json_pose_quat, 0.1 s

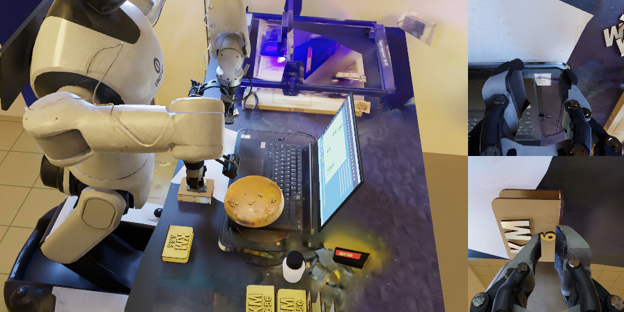R 211 -23 49, 3 4 -100, 3 -100 -4, 14. L 254 249 103, -9 1 -100, -2 100 1, 35. Camera 436 -860 1037, -10 70 -70, 99 13 -1
{"right": {"position": [0.211, -0.023, 0.049], "rotation": [0.020, -1.000, -0.013, -0.017], "gripper": 0.014}, "left": {"position": [0.254, 0.249, 0.103], "rotation": [0.047, 0.009, -0.999, -0.004], "gripper": 0.035}}

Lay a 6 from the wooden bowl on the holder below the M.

{"right": {"rotation": [0.019, -1.000, -0.013, -0.018], "gripper": 0.000}}
